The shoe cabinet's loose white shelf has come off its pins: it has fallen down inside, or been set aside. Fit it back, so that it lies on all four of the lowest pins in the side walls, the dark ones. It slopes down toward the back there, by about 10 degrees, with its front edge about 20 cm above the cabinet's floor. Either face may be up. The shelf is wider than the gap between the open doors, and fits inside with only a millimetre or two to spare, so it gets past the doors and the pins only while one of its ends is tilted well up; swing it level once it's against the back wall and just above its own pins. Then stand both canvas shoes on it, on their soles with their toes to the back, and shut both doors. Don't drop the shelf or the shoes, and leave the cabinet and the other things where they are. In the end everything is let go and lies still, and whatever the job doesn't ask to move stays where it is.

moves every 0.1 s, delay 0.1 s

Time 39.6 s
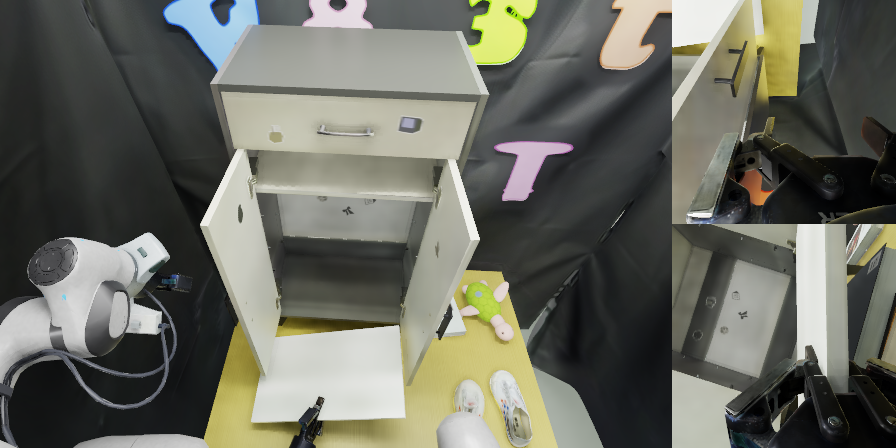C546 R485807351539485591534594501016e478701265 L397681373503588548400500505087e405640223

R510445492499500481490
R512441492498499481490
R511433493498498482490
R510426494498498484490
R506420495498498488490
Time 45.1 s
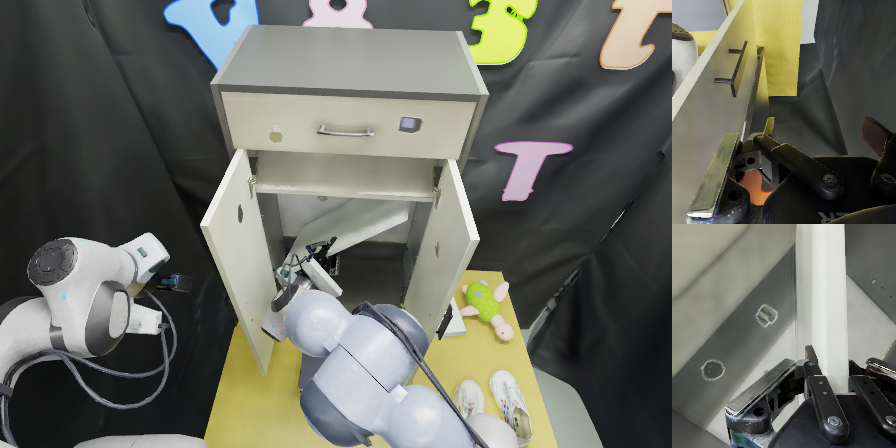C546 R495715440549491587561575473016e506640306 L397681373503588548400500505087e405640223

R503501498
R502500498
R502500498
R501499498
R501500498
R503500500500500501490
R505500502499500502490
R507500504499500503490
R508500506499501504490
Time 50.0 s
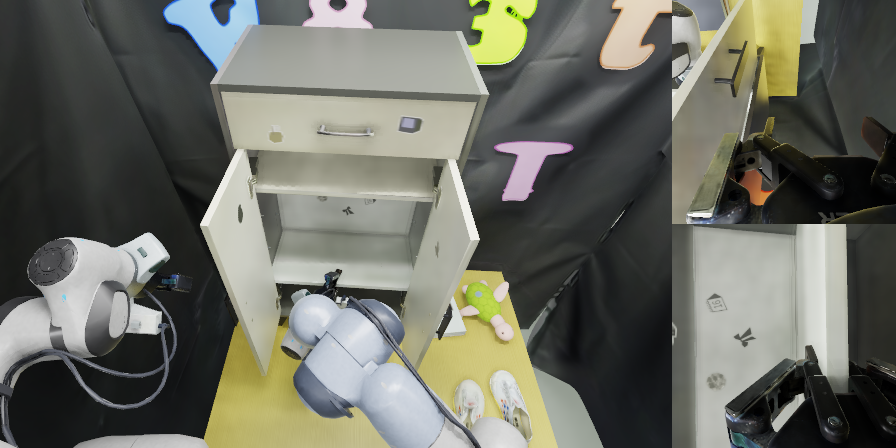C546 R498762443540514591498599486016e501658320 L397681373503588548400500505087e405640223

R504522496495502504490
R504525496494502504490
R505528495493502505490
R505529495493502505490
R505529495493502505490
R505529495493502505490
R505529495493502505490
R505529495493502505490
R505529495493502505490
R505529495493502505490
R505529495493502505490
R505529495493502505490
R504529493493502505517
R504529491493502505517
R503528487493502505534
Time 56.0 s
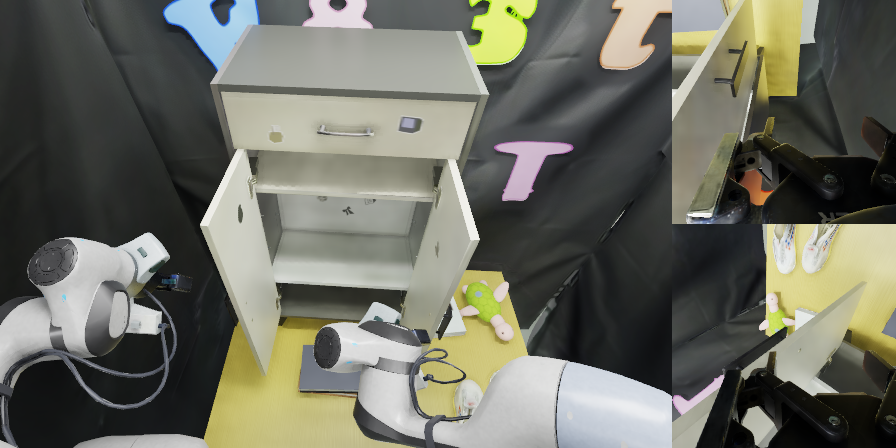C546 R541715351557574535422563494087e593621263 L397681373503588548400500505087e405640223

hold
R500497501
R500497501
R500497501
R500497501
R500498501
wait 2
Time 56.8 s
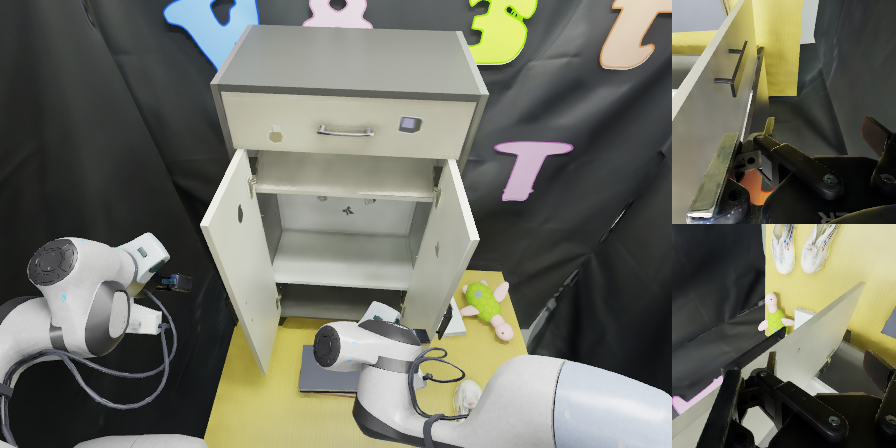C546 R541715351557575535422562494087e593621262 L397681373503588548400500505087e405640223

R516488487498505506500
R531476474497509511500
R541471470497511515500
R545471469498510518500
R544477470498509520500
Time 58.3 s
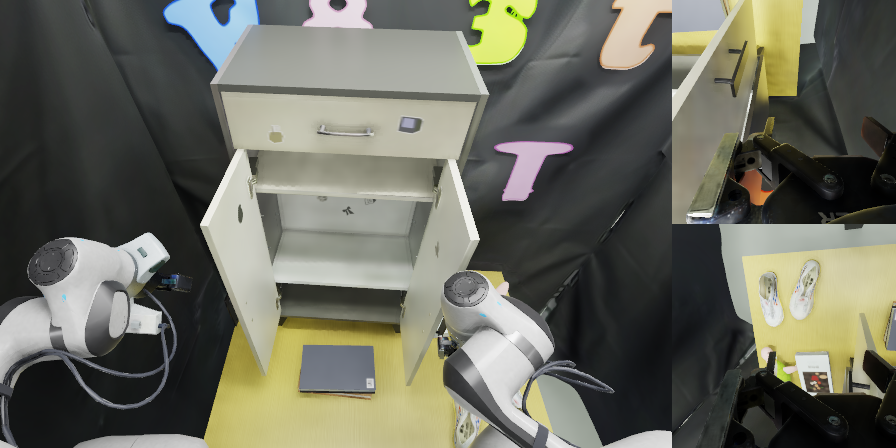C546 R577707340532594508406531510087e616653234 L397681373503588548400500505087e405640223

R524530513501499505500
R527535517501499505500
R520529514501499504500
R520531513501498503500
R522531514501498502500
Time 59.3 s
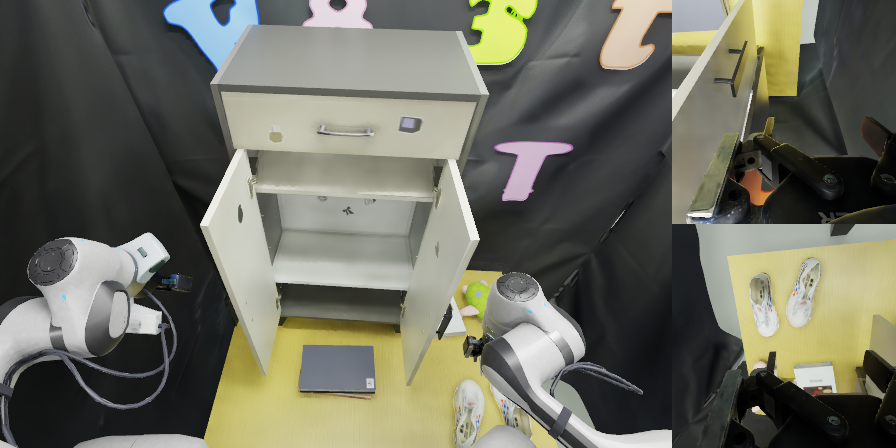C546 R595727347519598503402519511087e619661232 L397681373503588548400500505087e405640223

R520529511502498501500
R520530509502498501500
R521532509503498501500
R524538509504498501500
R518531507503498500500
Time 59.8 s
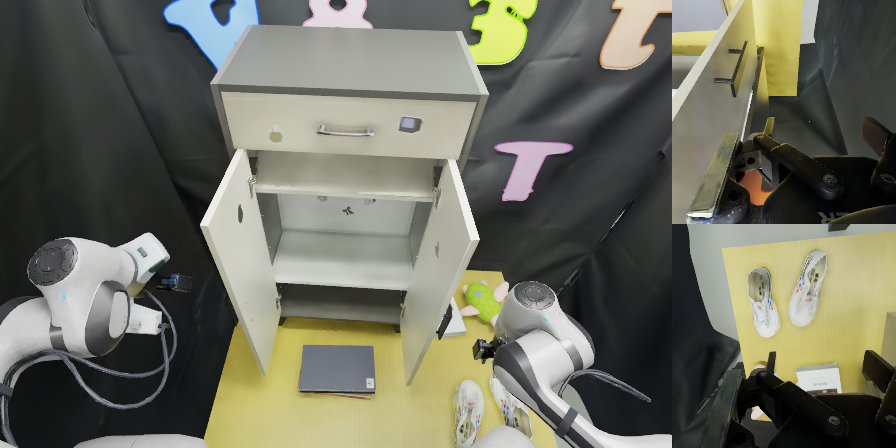C546 R604739350515599504402515511087e621664231 L397681373503588548400500505087e405640223

R518532505504497500500
R518533505505497500500
R520538505506496501500
R514531504505497501500
R513532503505497501500
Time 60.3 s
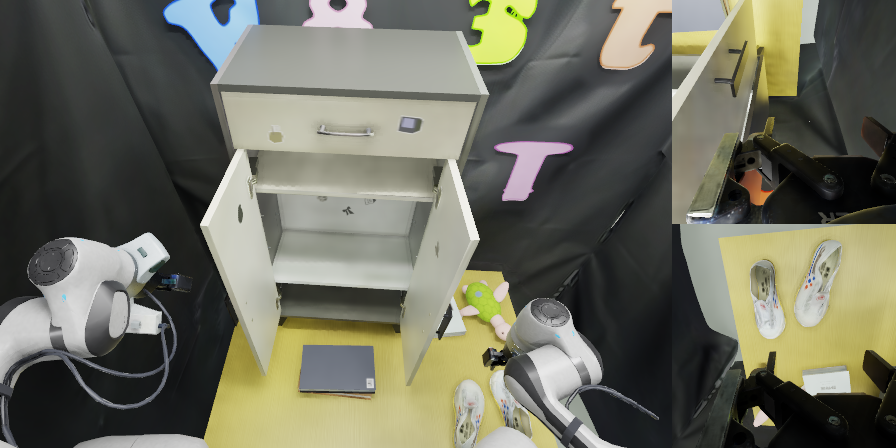C546 R614752351512599508401511511087e621668228 L397681373503588548400500505087e405640223

R513532504506497500500
R515537505507496500500
R509530505507496501500
R509530505507496501500
R510531506508496501500
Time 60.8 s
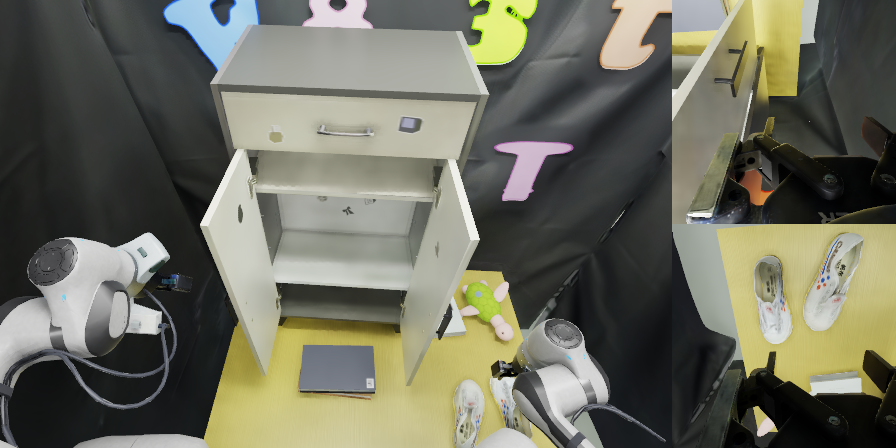C546 R623764350510599511401509510087e620672226 L397681373503588548400500505087e405640223

R512535507509496502500
R506528508508497502500
R506529509509497502500
R507530512509496502500
R509535512510496503500
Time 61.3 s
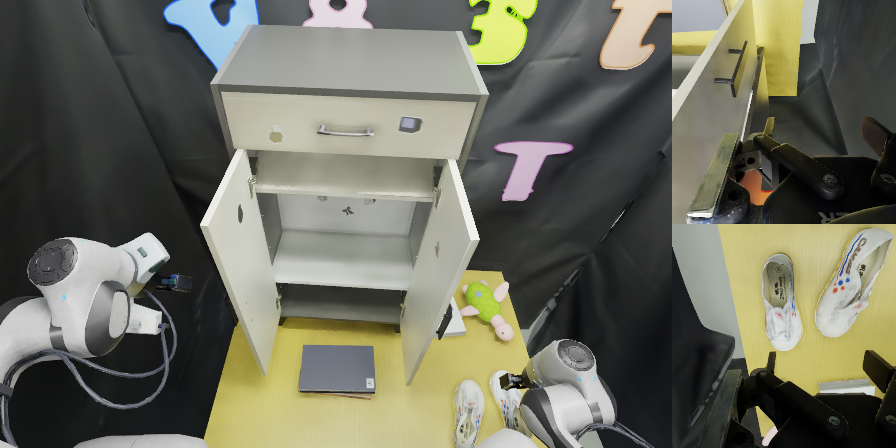C546 R631776347509598515401508509087e620677223 L397681373503588548400500505087e405640223

R504527514509496503500
R505529515510497503500e503534497
R506530517510496503500e504534499
R508534516510496502500
R504529516509496502500
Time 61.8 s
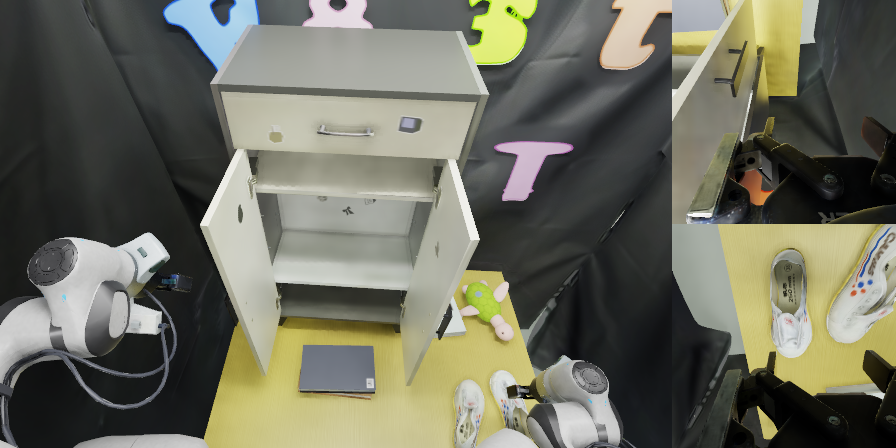C546 R639788345506598521400504508087e620683222 L397681373503588548400500505087e405640223

R501526519508496502500
R498522522508496502500e509524508
R498520522508497501500e510519510
R497518521507497501500
R496516519506497500500
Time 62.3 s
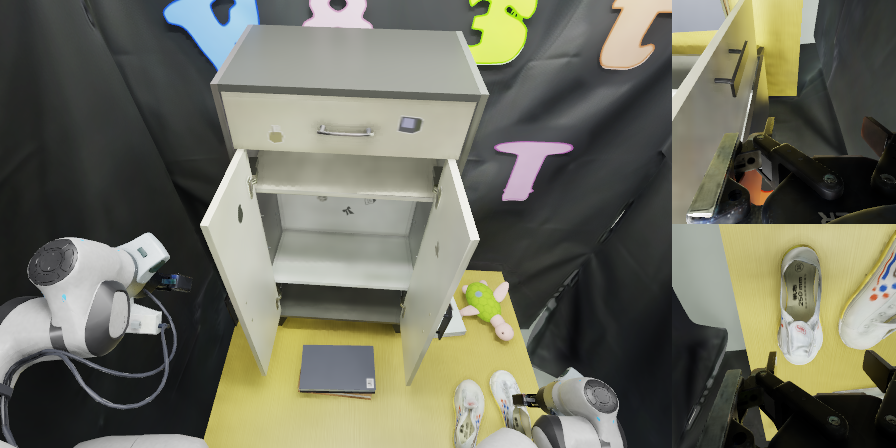C546 R645798345503596527400501508087e621688222 L397681373503588548400500505087e405640223

R494512518505496500500
R492510519505496500500e508510509
R491509519505497500500e508510509
R490510519505497501500
R490510518505497500500
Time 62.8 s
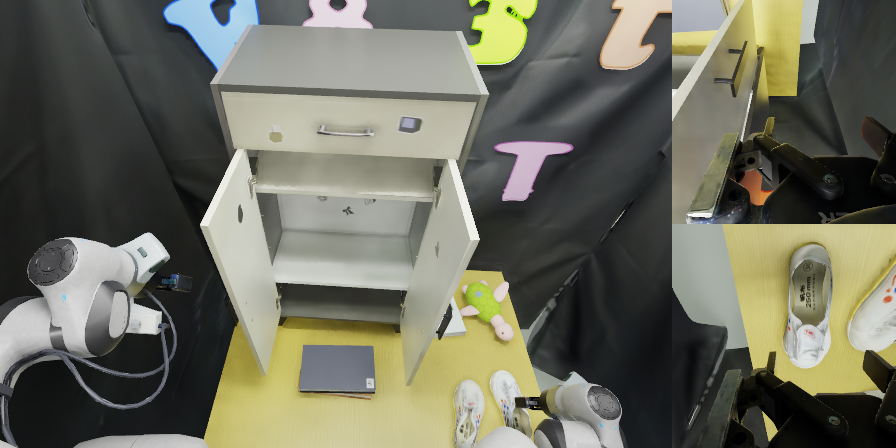C546 R648802345503596529400501507087e622689224 L397681373503588548400500505087e405640223

R489507517504497500500
R487504517504497500500e506506507
R486502518504497500500e506506506
R485501518504496500500
R485501517503496500500
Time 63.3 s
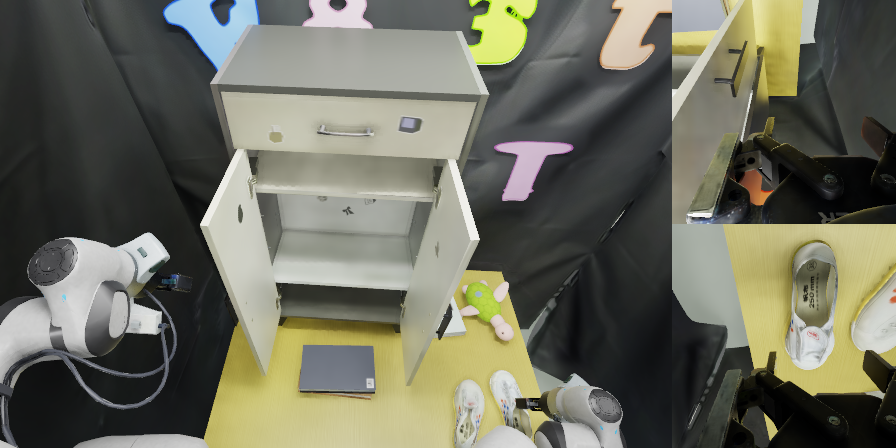C546 R649804345502595530400500507087e623690225 L397681373503588548400500505087e405640223

R485500516503497500500
R487500513502497500500
R490500509
R493500505
R495499502
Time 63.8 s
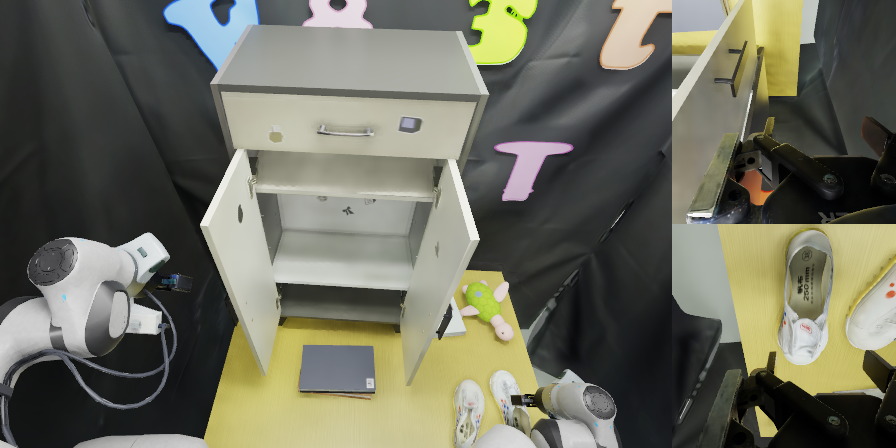C546 R646804349501595532400501503087e625690227 L397681373503588548400500505087e405640223

R497499501
R498499500
R499498499
R499498498
R500499498
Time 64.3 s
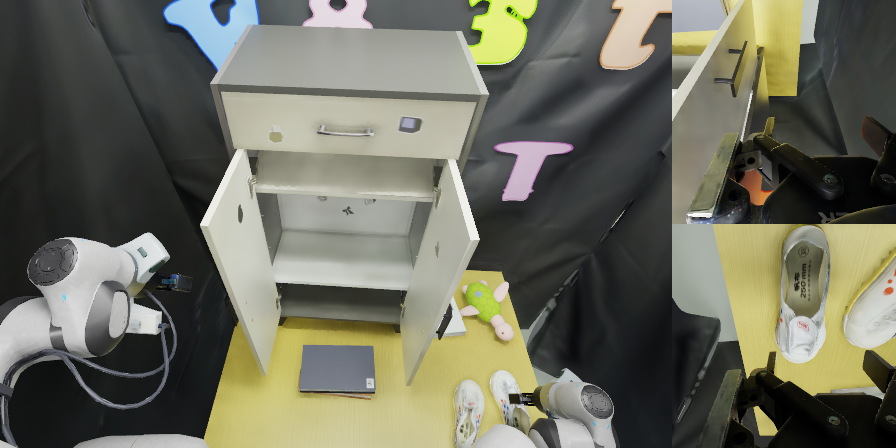C546 R645805350501595532400500503087e625691227 L397681373503588548400500505087e405640223

R500499498
hold
hold
hold
hold
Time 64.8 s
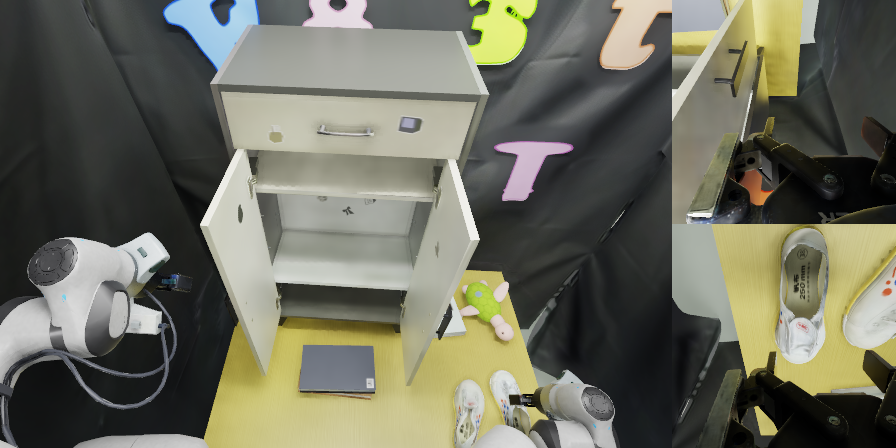C546 R645804349501595533400500504087e624691226 L397681373503588548400500505087e405640223

R503514498502500500500
R505529496503500500500
R506530496503500500500
R507539497504501500500e505523506
R508544500505500500500e507527510
R508537501504500500500
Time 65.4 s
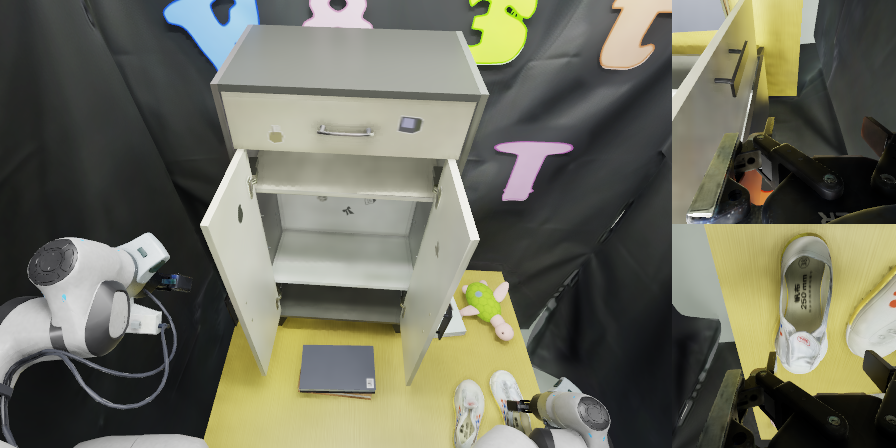C546 R645812347502594535400500505087e624696226 L397681373503588548400500505087e405640223

R508542503504499500500
R509545505504499499500e513524520
R509538504503499499500e515516523
R509539503
R510537502501499499500
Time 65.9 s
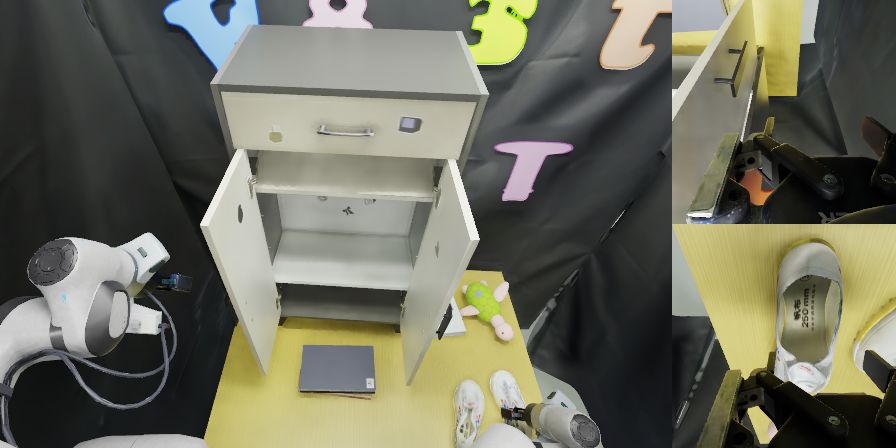C546 R644825347500592540400498505087e625704228 L397681373503588548400500505087e405640223

R512534502
R510534501e516509527
R510526500e515504524
R510518500
R511510499499500498460
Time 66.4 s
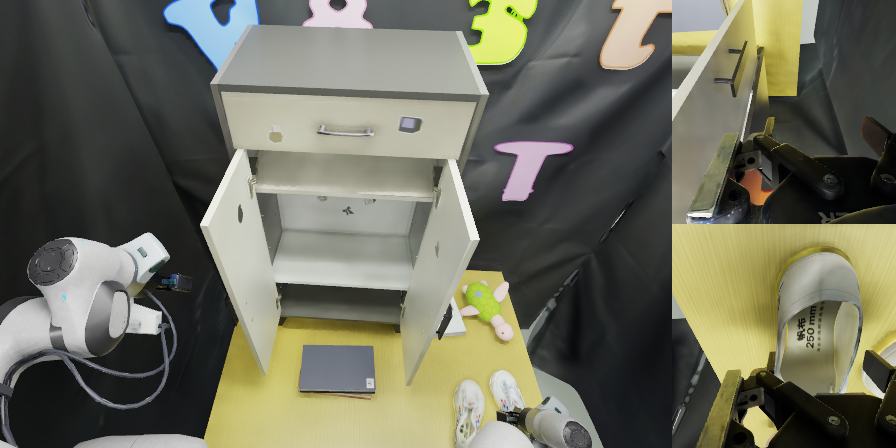C546 R644835348500591542400498504087e627709233 L397681373503588548400500505087e405640223

R511506498499500498460
R510505497499500498460
R502506498498499500460
R502507497498499500460
R502507498498499500460
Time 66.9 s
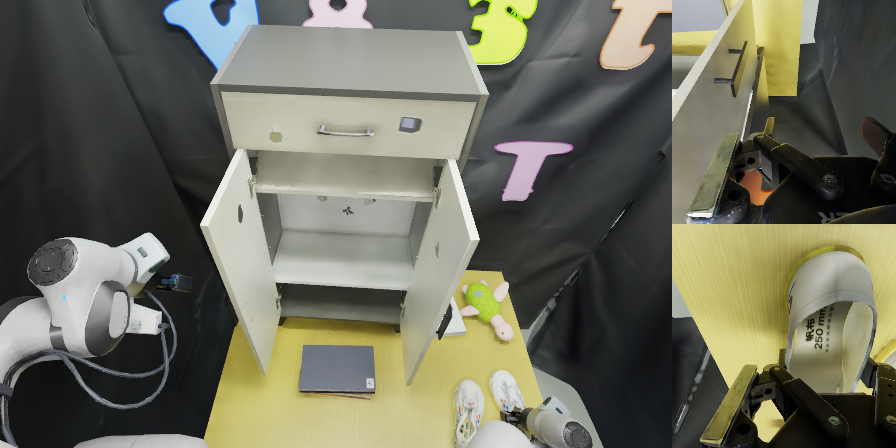C546 R646835348502591542400499505069e628709235 L397681373503588548400500505087e405640223

R502507498498499500460
R502507498
R502507498
R502507498
R502507498
R501490498
R501474498
R491455500495501501490
R483438500491503501490
R474426497487505502490e506418504
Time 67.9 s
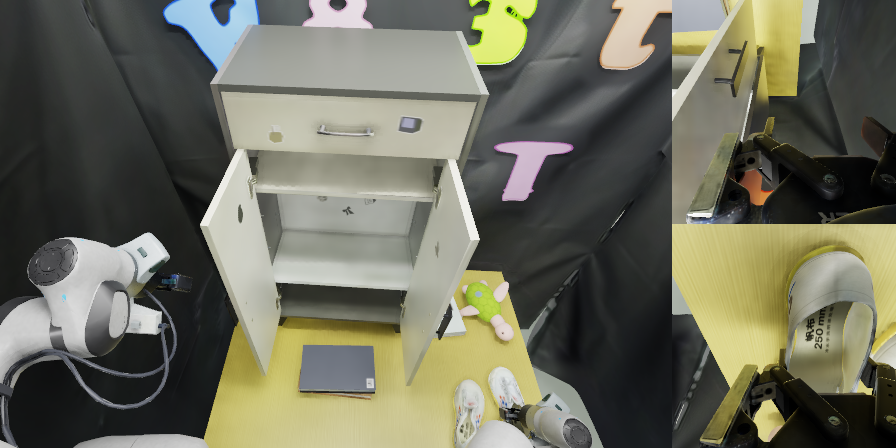C546 R644830351501591542400499506068e628705235 L397681373503588548400500505087e405640223

R466421493484506502490
R460421490482507503490
R457424488481507502490
R457426488480507502490
R458429488480507502490e490417520
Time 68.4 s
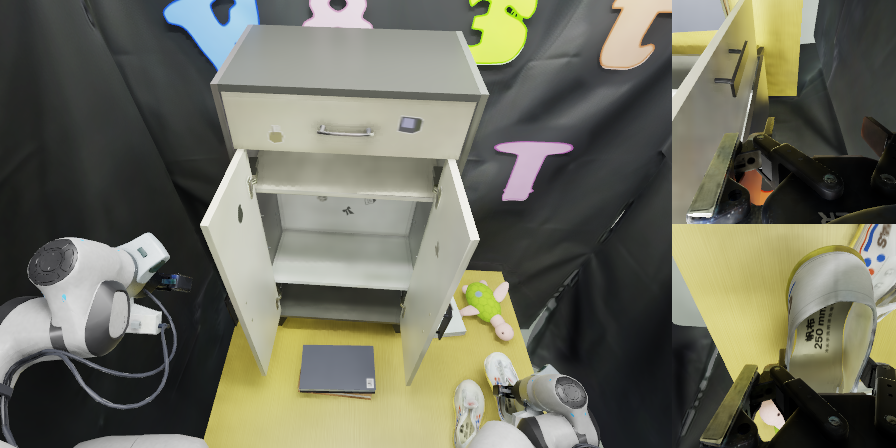C546 R632804355501596529401496515068e630685236 L397681373503588548400500505087e405640223

R458431489481507501490e487423520
R459432490482507501490
R457434489483507501490
R457436488484508501490
R456438485485508501490
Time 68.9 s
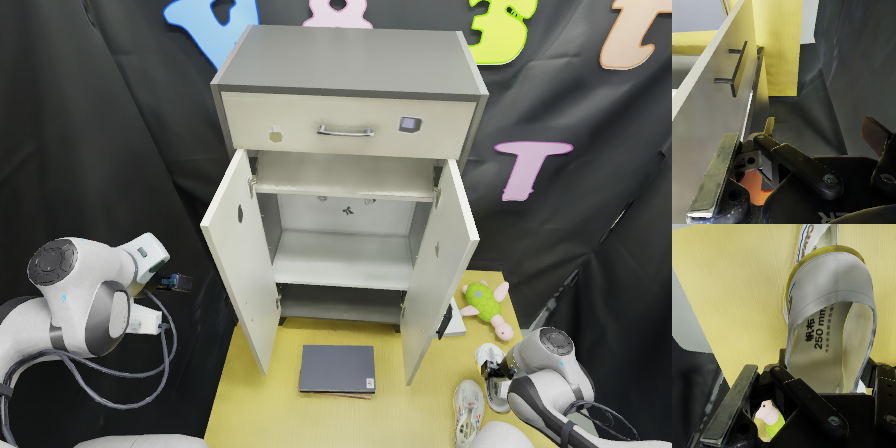C546 R616778355499599511403496525068e626664241 L397681373503588548400500505087e405640223

R455439484486508501490
R453441481487508501490
R452443481488508501490
R465462485492506501490
R479480491495503501490
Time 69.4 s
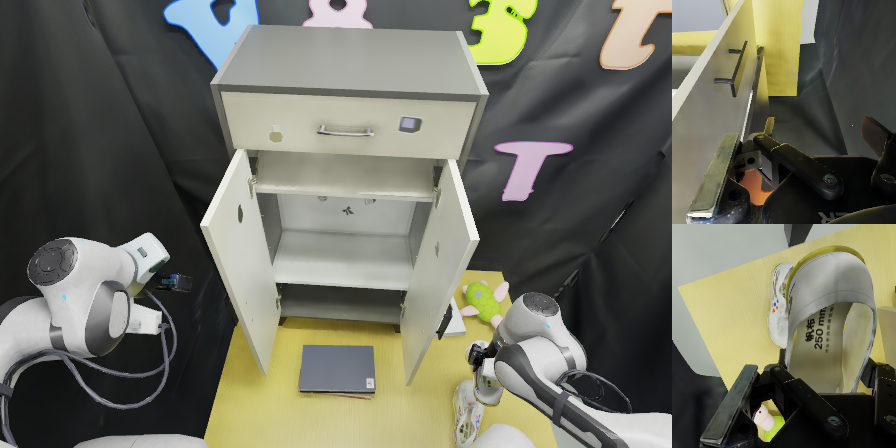C546 R599755350498600496406499534068e619651240 L397681373503588548400500505087e405640223

R490494495497502501490
R494499497497502502490
R494499499497501502490
R493499500497501502490
R495499501
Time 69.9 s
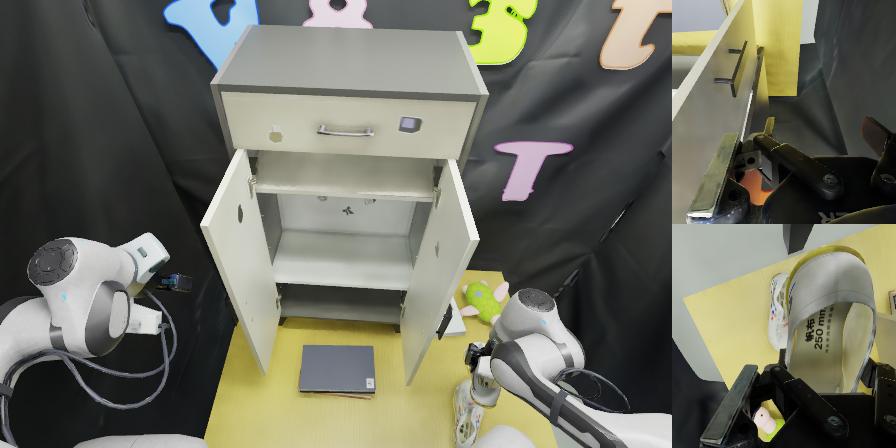C546 R597752347498600494407500536068e617650239 L397681373503588548400500505087e405640223

R498499502
R500499503
R501499504
R502498505
R503498505
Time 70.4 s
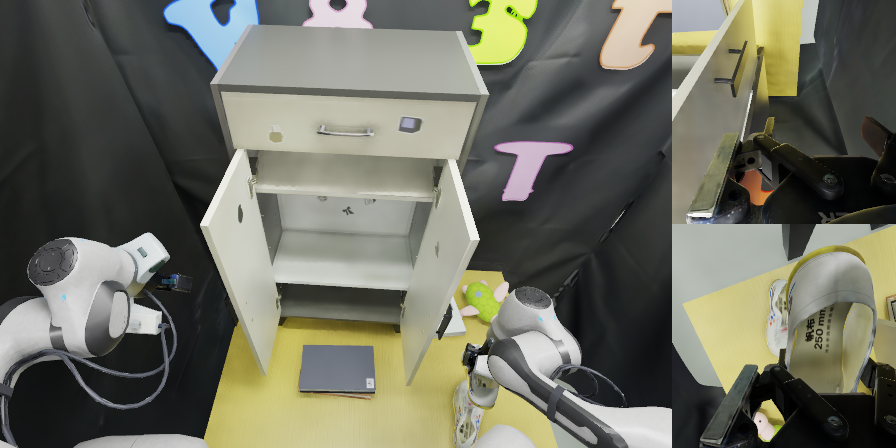C546 R595752347497600492407501536068e616648240 L397681373503588548400500505087e405640223

R502499503
hold
hold
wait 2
R484484493499502501490
R468468487497505502490
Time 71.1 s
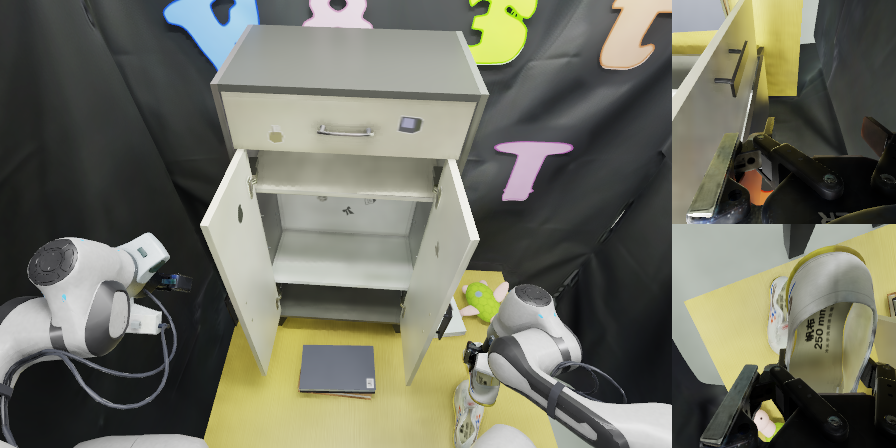C546 R595751348497600492407501537068e616647241 L397681373503588548400500505087e405640223

R455454478496506501490
R449448471497506500490
R447449466498506501490
R448451463499507502490
R449452462500507502490
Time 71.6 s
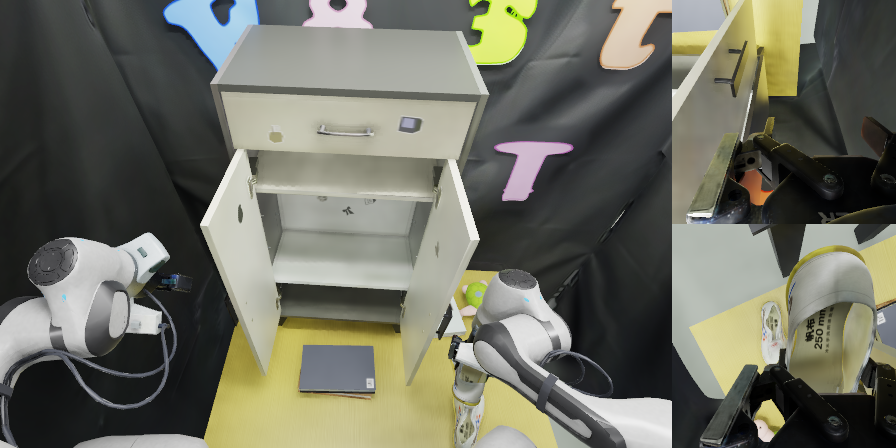C546 R579735341496599485410503544068e612645238 L397681373503588548400500505087e405640223

R449452462501507502490
R453460467501505502490
R457469472501504501490
R460476476500503501490
R472485482
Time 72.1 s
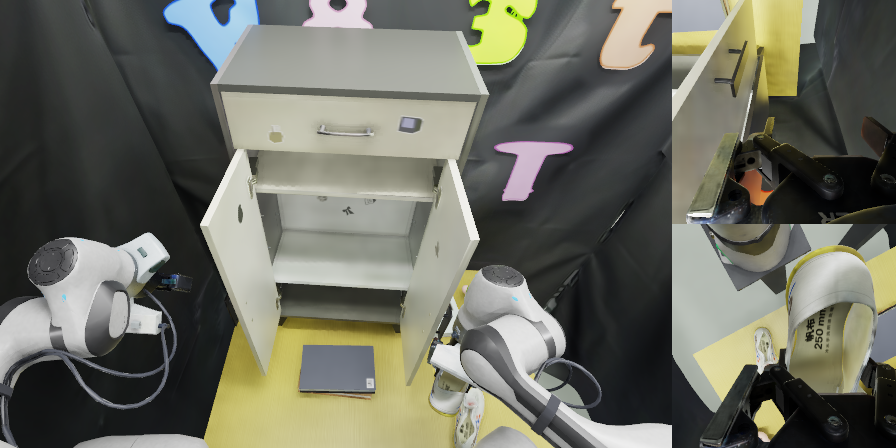C546 R561719330493598484414502550068e612650231 L397681373503588548400500505087e405640223

R470489485
R466492487499499500490
R458493486
R468496490499499499490
R467500496500498498490e503485521
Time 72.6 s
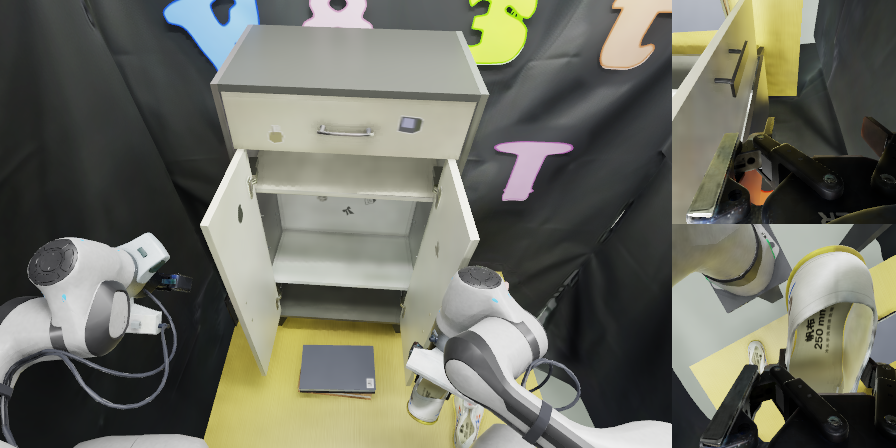C546 R547714325492598482414503551068e614649235 L397681373503588548400500505087e405640223

R465504501500497498490
R459507504499497497490
R469507504499497496490
R472509514500497495490
R474509524501497495490
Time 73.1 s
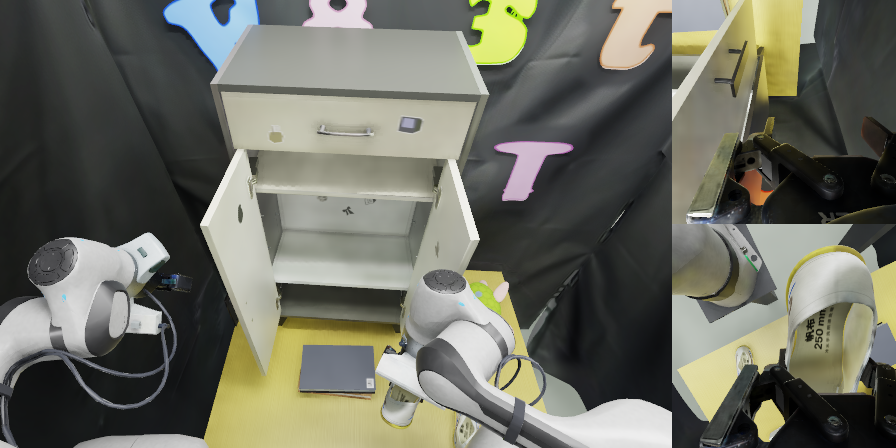C546 R533716324494598483412503548068e614643244 L397681373503588548400500505087e405640223

R472508532502496496490
R480504527501497496490
R485505533502497496490
R488506540503497496490
R489507547505497497490
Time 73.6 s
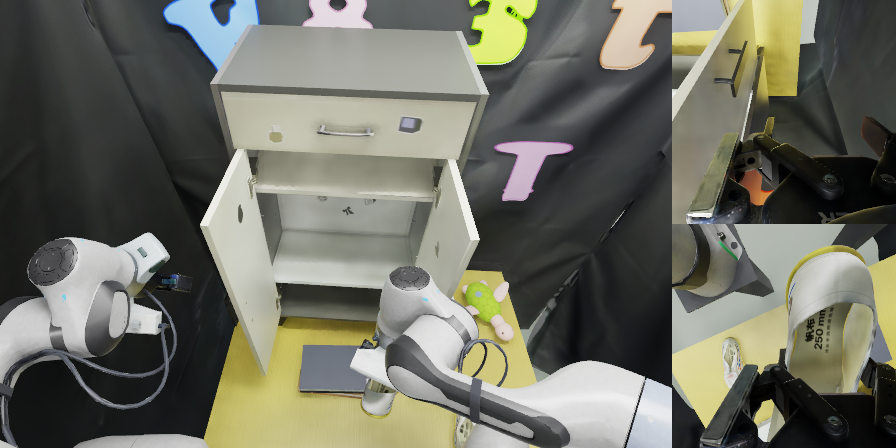C546 R523719332497599486410503544068e607631256 L397681373503588548400500505087e405640223

R494506540504497496490
R496507543505495495490
R496508547506494495490
R495509553507493495490
R498507544506494496490
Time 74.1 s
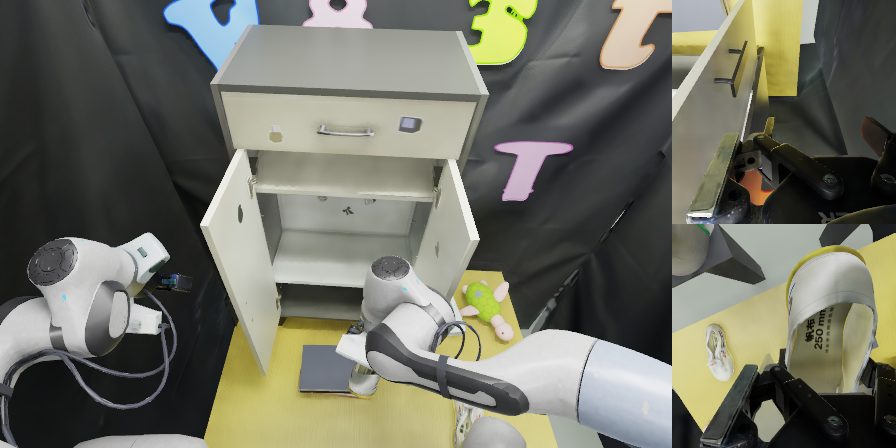C546 R517722344498600492410501543068e597623265 L397681373503588548400500505087e405640223

R498508545506494495490
R497508547507494495490e462483527
R495509552508493495490e458484529
R499507544506494495490
R499508546506494494490
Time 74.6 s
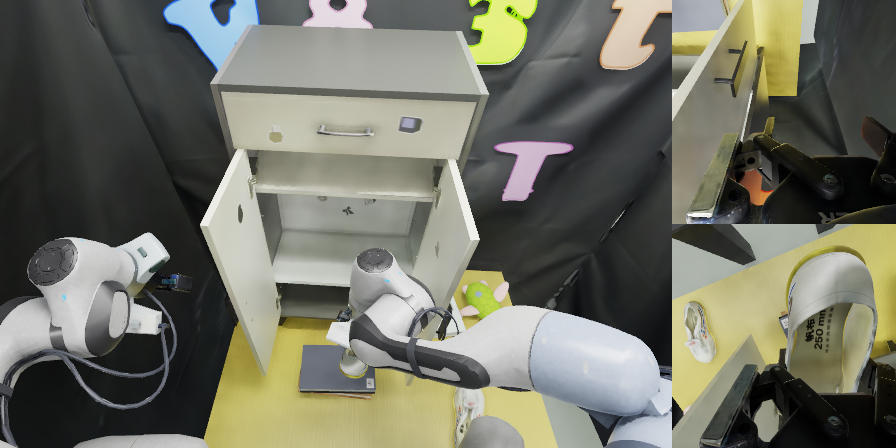C546 R511726358499600500408499539068e586617274 L397681373503588548400500505087e405640223

R497508548506494495490
R495509553507494495490
R498507544505495495490
R498508545506494495490
R496508547506494495490
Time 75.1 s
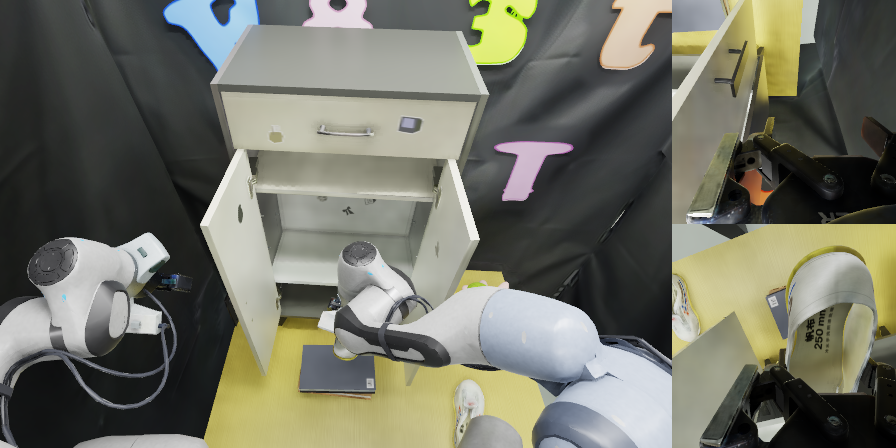C546 R507730371502600507406499535068e572614282 L397681373503588548400500505087e405640223

R493508552507494496490
R497506543505495496490
R496507545505495496490
R495507547505495496490
R493508552506494496490
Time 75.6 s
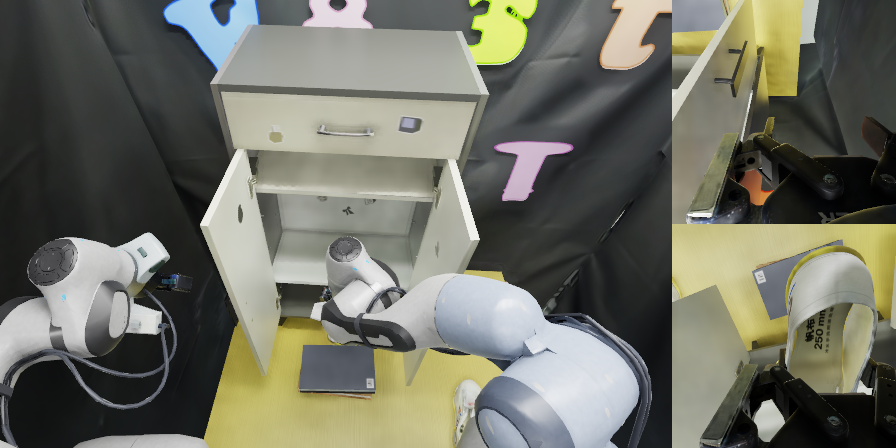C546 R502733385504599515405499530068e559613288 L397681373503588548400500505087e405640223

R497506543505495496490
R496507546506495496490
R495507548506495496490
R494507553507495496490
R498505544506496496490
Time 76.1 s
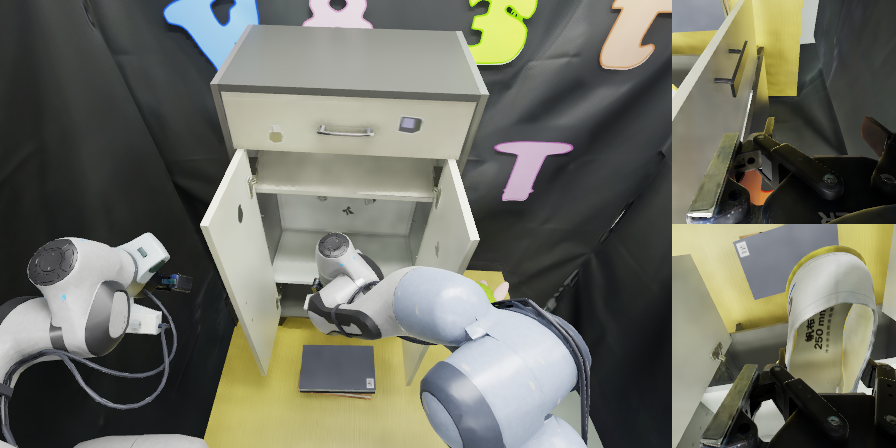C546 R496737398504598521403498525068e545616295 L397681373503588548400500505087e405640223

R499506547506496496490
R499506549506495496490
R497506555507494496490
R500504547506496496490
R499505548506496496490
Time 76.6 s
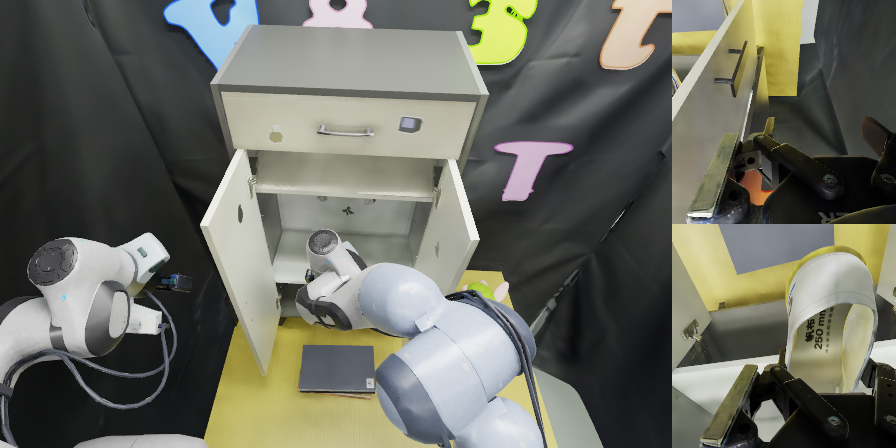C546 R491740411505596529402498521068e532621300 L397681373503588548400500505087e405640223

R498506550506495496490
R497506552506495497490
R497507556505494497490
R497509559504494497490
R500505548503495497490
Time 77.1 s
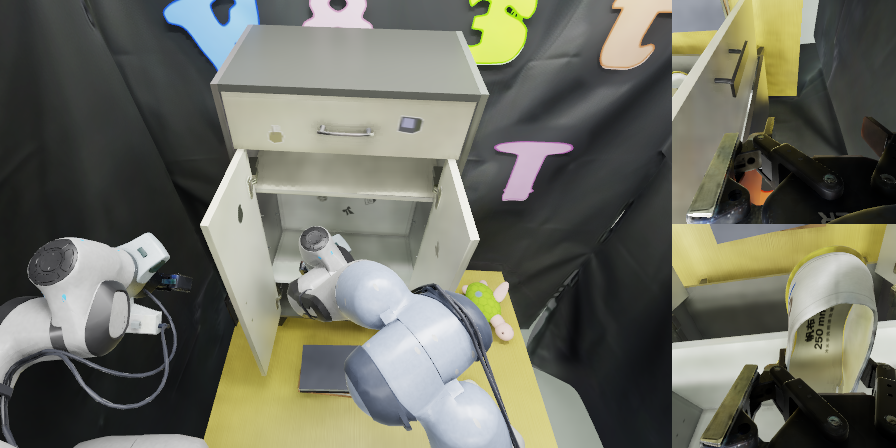C546 R485745424505594535401499516068e523628308 L397681373503588548400500505087e405640223

R501506548502495498490
R501506547501495498490e497524532
R500506549499495499490
R501507552498495499490
R505503542498496499490
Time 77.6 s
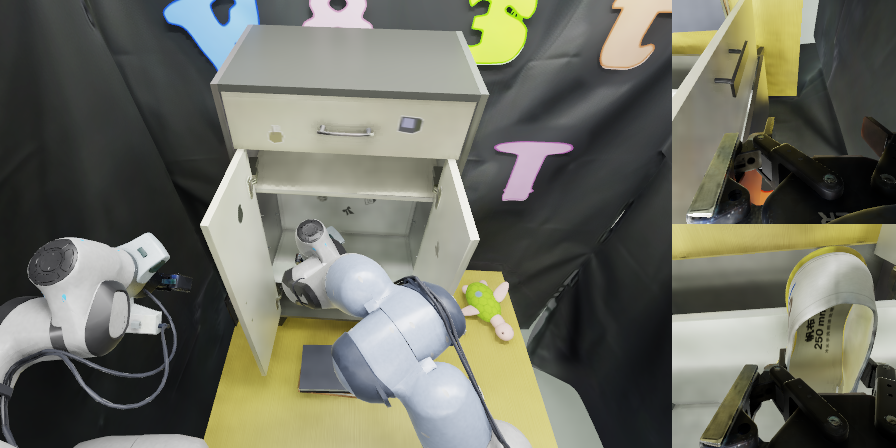C546 R481750437503593536401499512068e519637318 L397681373503588548400500505087e405640223

R505504540498496499490
R505505536498496498490
R504504533497496498490
R506504531497496498490
R508504528496497499490
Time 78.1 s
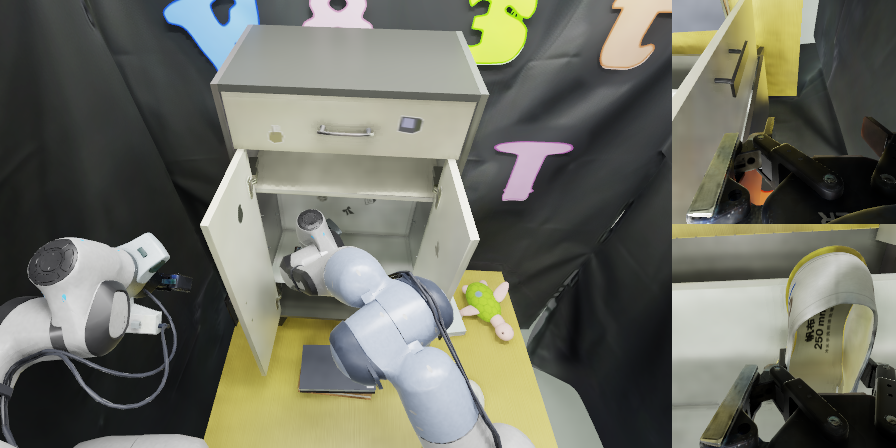C546 R478754447501595532400498508068e518645326 L397681373503588548400500505087e405640223

R510504526497498499490
R511502523498498499490
R512504520498498499490
R512505518497498498490
R512507517496498498490
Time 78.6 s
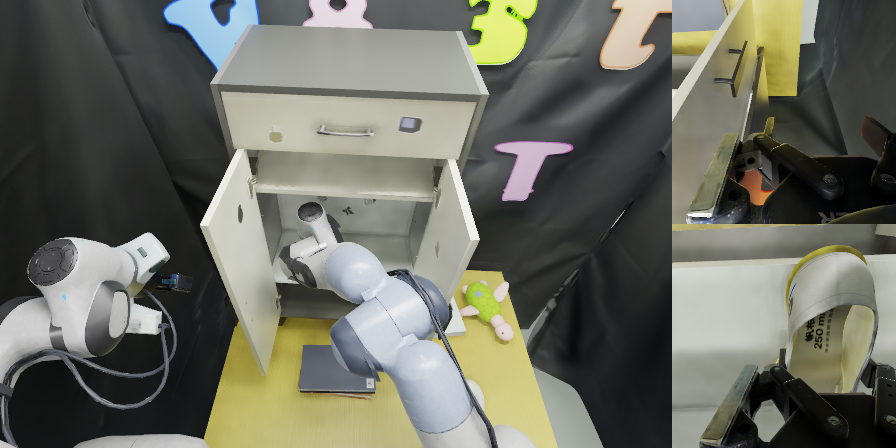C546 R478755451500596529400498508068e518650330 L397681373503588548400500505087e405640223

R513510518496498499490
R513511518497498499490
R513511516498498499490
R513510514499497498490
R514509513499497498490
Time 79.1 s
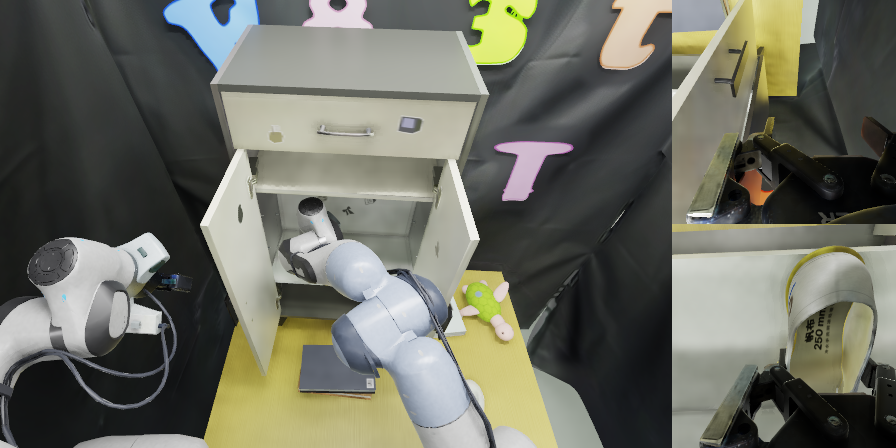C546 R477756453500597525400498508068e519652333 L397681373503588548400500505087e405640223

R514508511499498498490
R514508511499498498490
R514508511
R514508511
R514508511
R511506512
R508504513
R507502514
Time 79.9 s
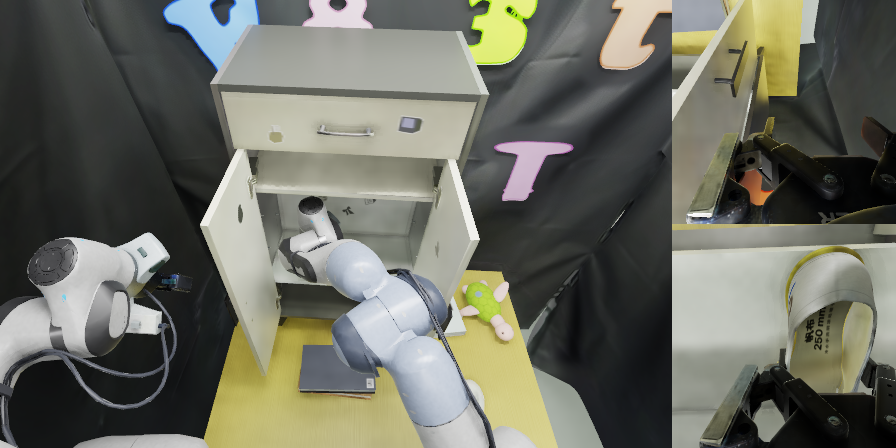C546 R477756453500597525400498508068e519653333 L397681373503588548400500505087e405640223

R505501514
R506501512500498498515
R507500511500498498515
R509500510500498498520
R509500509500499498515
